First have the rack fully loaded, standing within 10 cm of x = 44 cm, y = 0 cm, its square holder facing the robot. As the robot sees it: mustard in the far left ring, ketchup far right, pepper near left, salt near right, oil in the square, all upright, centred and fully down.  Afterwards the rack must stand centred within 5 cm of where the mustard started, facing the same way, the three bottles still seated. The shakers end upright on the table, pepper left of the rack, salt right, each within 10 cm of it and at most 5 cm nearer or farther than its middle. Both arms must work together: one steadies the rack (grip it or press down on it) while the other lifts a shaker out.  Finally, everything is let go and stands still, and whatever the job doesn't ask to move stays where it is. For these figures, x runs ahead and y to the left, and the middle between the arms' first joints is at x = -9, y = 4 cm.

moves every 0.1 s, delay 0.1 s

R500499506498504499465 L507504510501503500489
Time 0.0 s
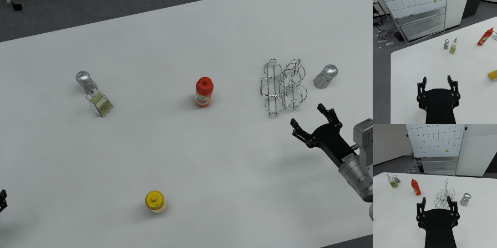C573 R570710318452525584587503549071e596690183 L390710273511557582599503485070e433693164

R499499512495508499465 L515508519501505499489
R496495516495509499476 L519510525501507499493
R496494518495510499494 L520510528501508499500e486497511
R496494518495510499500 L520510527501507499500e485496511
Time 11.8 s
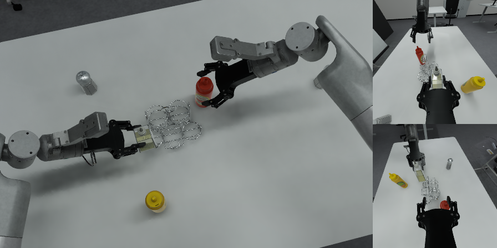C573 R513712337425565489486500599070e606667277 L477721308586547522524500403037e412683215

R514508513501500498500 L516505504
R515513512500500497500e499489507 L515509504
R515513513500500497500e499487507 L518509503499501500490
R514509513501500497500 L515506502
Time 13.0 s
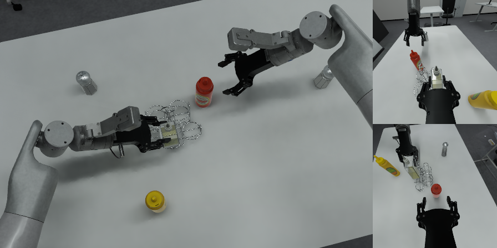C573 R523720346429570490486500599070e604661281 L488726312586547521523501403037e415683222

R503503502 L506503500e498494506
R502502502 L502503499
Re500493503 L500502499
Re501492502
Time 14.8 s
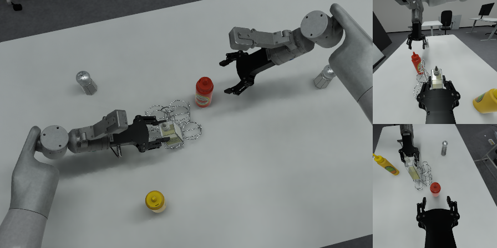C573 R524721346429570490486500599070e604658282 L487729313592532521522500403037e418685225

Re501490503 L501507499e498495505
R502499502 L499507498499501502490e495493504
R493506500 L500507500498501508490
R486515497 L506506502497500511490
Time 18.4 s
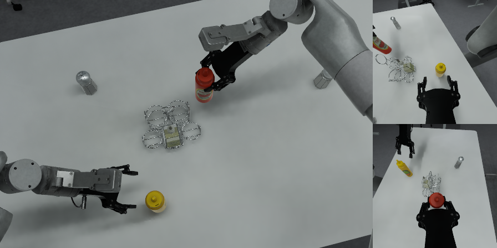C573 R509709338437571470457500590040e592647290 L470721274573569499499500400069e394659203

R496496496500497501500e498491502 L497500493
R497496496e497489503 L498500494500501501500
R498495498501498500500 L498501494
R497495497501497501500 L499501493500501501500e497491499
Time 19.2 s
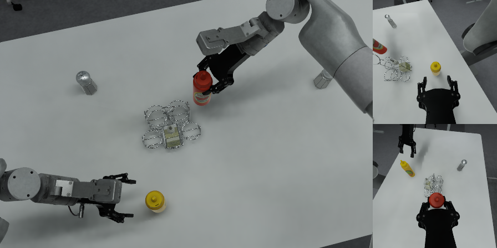C573 R508708335437570466453501588040e591645291 L469722270571570498497500400069e393655201

R499496501
R497496500
R498499498
hold
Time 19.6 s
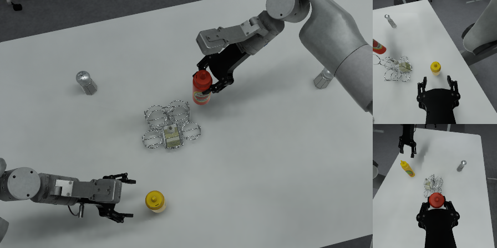C573 R508708335438571467453500588040e591643291 L469721270571570498497500400069e393655201

hold
hold
hold
hold
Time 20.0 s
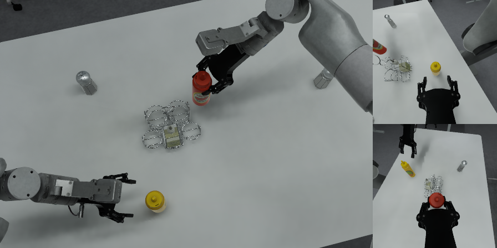C573 R508708335438571467453500588040e590643291 L469721270571570498497500400069e393655201

hold
R490500497
R479500493
R471500488
R469500487
R475501490
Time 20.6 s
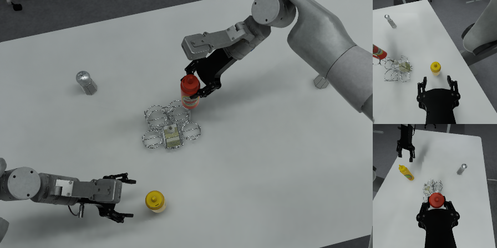C573 R497708331438571467453500588040e588643292 L469721270571570498497500400069e393655201

R482502494
R491509497e491498502
R497515499e492500502
R501520501 Le499494502
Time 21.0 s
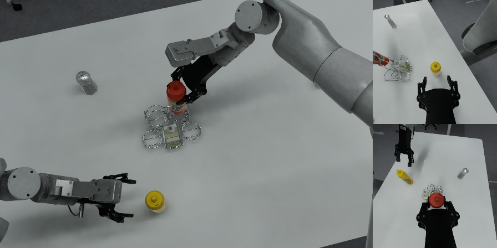C573 R493711330438571467453500588040e585643293 L469721270571570498497500400069e393654201

R500522501 Le498493503
R501523498 L498499501
R501521499
R501525499
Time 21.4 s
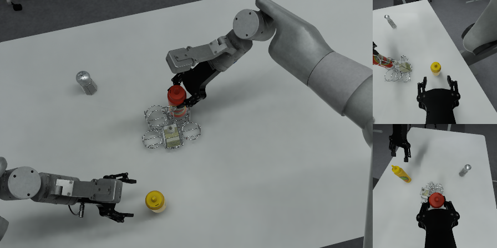C573 R493719330437571467453499588040e582647293 L469721270571570498496500400069e393653202

R501532499
R501534497
R501532497
R501524498
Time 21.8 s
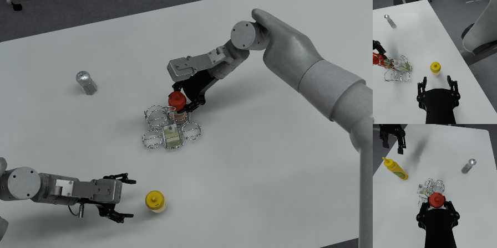C573 R493730330437571467453499588040e579652292 L469721270571570497496500400069e393653202

R501517499
R501509499499500499516
R501504499499500499516
R501502499500500500511
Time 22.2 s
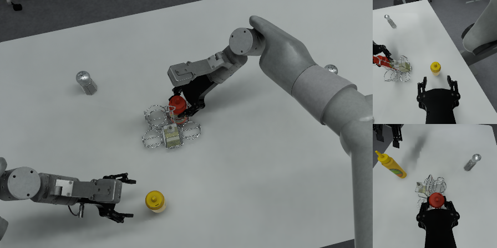C573 R493734330438571467453500588054e577654292 L469721270571570498497500400069e393653202

R501502499
R501502499
hold
hold
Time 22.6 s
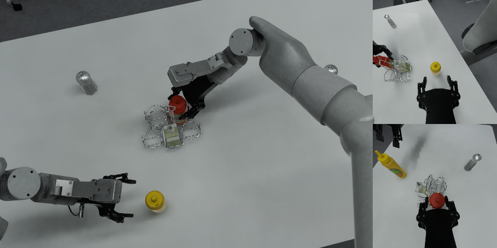C573 R493734330438571467453500588055e577654292 L469722270571570498497500400069e393654203

L507507500
L514514500
R507493503e502491502 L520519497
R513486507e506487503 L521520497e504509512
R520478513 L520518497e504508512
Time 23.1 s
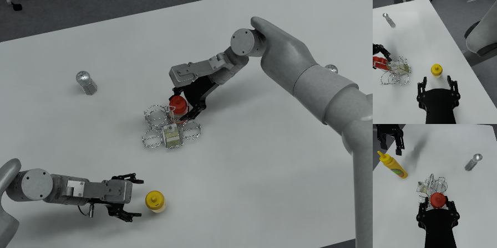C573 R497731331438571466453500588055e579652292 L476729270571570498497500400069e394656205

R522474513 L517516498
R516481510 L511510499
R519486508501504501507 L509508497
R527487505500508501507 L509509499
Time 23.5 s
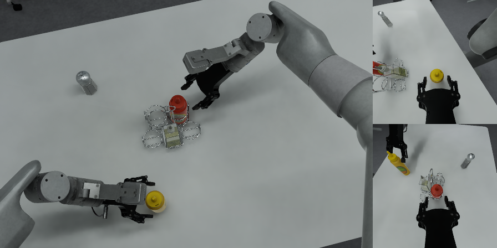C573 R505724334436570469456500590059e587647291 L480733270571570498497500400069e395659208

R535486507500510501500 L510510498
R536487507500510501500 L507506498499501500464
R536488506500510501500 L503502498499501500464
R536489506500510501500 L502501499500500500475
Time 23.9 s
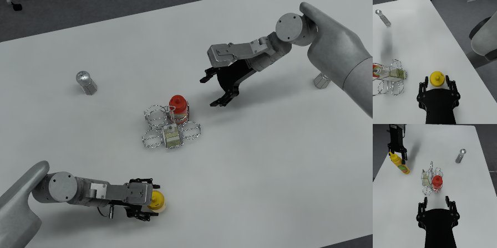C573 R519720337432570478468499595061e601644287 L482735270571570498497500400042e396660209

R536491506500511501500 L501501499500500500491
R537493505500511502500 L501501498500500500494
R537493505500510502500 L501501498500500500494
R537495505501510501500 L500501499500500500494
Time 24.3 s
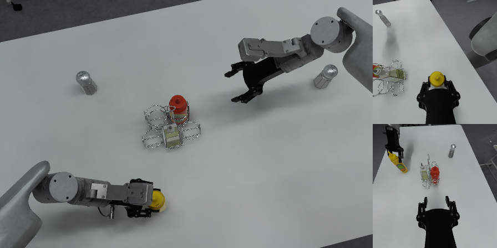C573 R531718339428568487481499598061e612642281 L482735270571570498497500400040e396660209

R537496505501511501500 L500501500500500501504
R537497505500511501500
R537498505500511501500 L500492501
R537500504500510501500 L499483502
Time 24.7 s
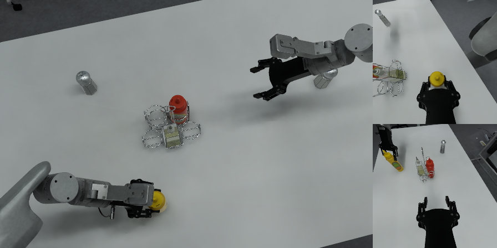C573 R546716341426567499496497600061e621640273 L482734270570571497497499400040e396660209

R537501504499510501500 L500477504
R537500504499510501500 L498476513
R538500505500511501500 L496475521
R538500505500511501500e514503480 L496474527
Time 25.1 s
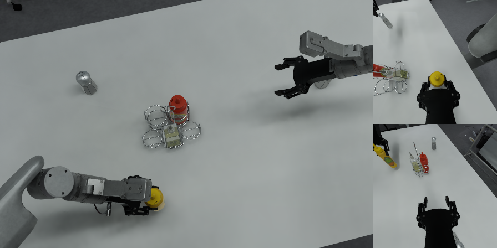C573 R562716344426566510512498599061e628640265 L480725275570571497497499400040e395658211

R536502503500510501500e512504482 L496477530
R535505502500510501500 L495479533
R535505503500510501500 L494479534
R524503503500507501500 L497485524
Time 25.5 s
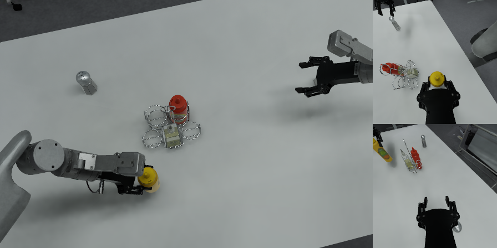C573 R575718345427565520525498597061e631641260 L477717286570571497497499400040e397657218

R524506503500507501500 L496485524
R528508504500508501500 L494483528
R535511504499510501500 L494479534
R523508502499507501500 L497485523
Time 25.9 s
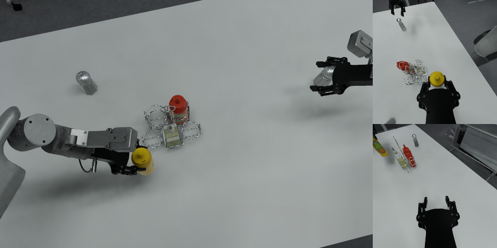C573 R585720347428563528535499594061e633641258 L474713295570571497497499400040e399656224

R522512501500507500500 L497488525
R526514503500509501500 L494488530e511489525
R532518502499510501500 L493486536e513485529
R522513501500506500500 L494490525
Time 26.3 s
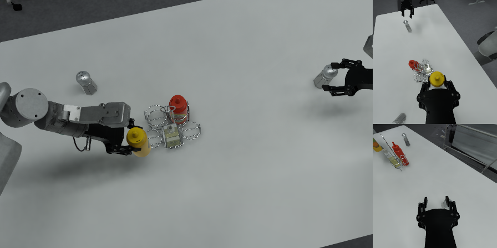C573 R596725349431562536546499589061e633642256 L471708308570571498497500400040e404654233

R519514500500506500500 L496494524
R519514502500507501500 L495496526
R520516501499506500500 L496496526e516489524
R515513501499505500500 L497497521500501499500e514486520
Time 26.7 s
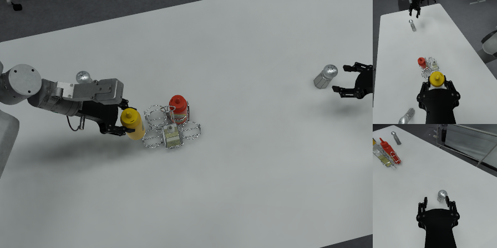C573 R603730350434562542553499585061e633644256 L469708316571570497497499400040e408651241

R512510501500504500500e500508499 L497497517
R510508500500503500500e500508498 L499498514
R508508499499503501500 L499498511
R506506500 L499499509
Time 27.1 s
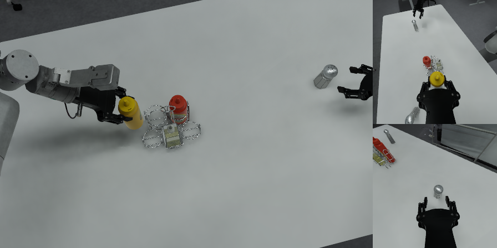C573 R608733350436562545557500582061e633646256 L467708322571570497496499400040e413646247

R504504501500501500500 L499498508
R504503501500502500500 L500498507
R504503501 L500498506
R504503501 L501498506
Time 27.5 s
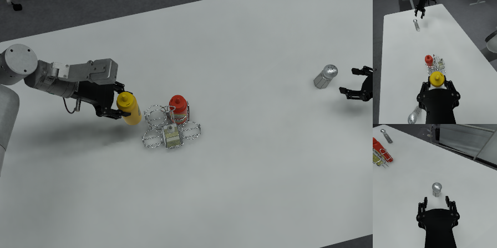C573 R610734351437562546559500581061e632647257 L466708324571570497496499400040e415644250

R503503500500501500500 L501498506
R502502500 L501498504
L501498502
L502497501
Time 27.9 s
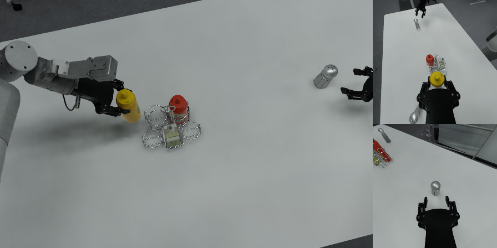C573 R610735351437562547560500580061e632647257 L465708325571571497496499400040e417642251

L502497501
L503497501
L503497501
L502498501
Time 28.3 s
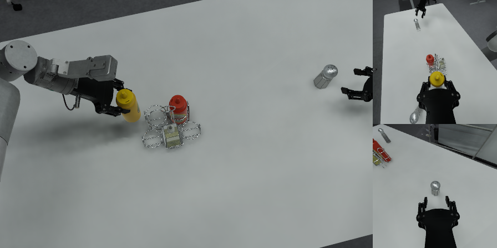C573 R610735351437562547560500580061e632647257 L466708325571570497496499400040e417642252

hold
hold
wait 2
L513500501
L526500503
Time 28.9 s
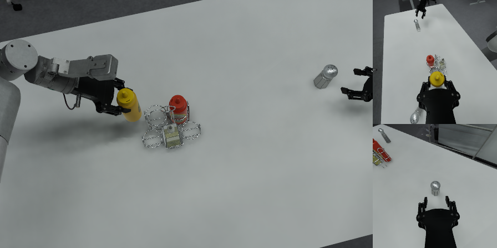C573 R610735351437562547560500580061e632647257 L469708326571570497496499400040e418642253

L532500503
L530500503
L521504502
L513508501
